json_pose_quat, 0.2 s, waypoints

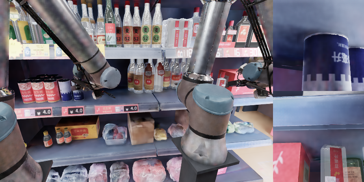R 280 -726 -207, 89 -17 -42, 19 98 0, 87. L 514 183 -218, 71 63 -31, -66 75 0, 64. Camera -330 35 30, 91 -24 -33, -25 -97 0
{"right": {"position": [0.280, -0.726, -0.207], "rotation": [0.535, 0.078, 0.840, -0.050], "gripper": 0.087}, "left": {"position": [0.514, 0.183, -0.218], "rotation": [0.550, -0.288, 0.756, 0.208], "gripper": 0.064}}

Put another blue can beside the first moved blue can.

{"right": {"rotation": [0.535, 0.078, 0.840, -0.051], "gripper": 0.088}, "left": {"position": [0.508, 0.178, -0.217], "gripper": 0.070}}
